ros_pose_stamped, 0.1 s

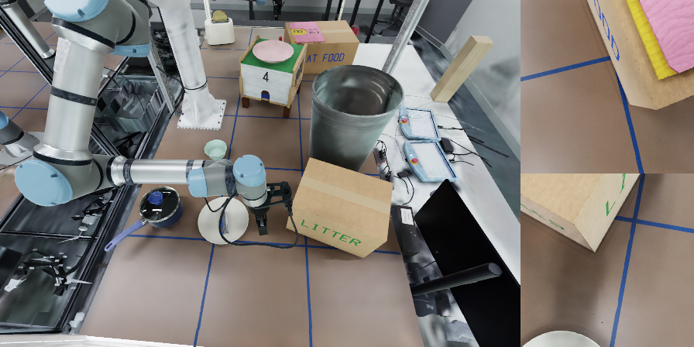R 400 -797 237, 7 2 -100, 18 -98 -1, 88. L 443 838 231, 8 1 -100, -24 -97 -3, 88. Camera 413 -1126 991, -3 57 -82, 100 5 0
right_pose: {position: {x: 0.3998, y: -0.7972, z: 0.2366}, orientation: {x: -0.995, y: -0.093, z: -0.034, w: 0.006}}
right_gripper: {position: 0.0876}
left_pose: {position: {x: 0.4427, y: 0.8375, z: 0.2305}, orientation: {x: -0.992, y: 0.122, z: -0.038, w: 0.012}}
left_gripper: {position: 0.0876}

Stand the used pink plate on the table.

left_pose: {position: {x: 0.4414, y: 0.8309, z: 0.2323}, orientation: {x: -0.992, y: 0.119, z: -0.039, w: 0.008}}
left_gripper: {position: 0.0476}
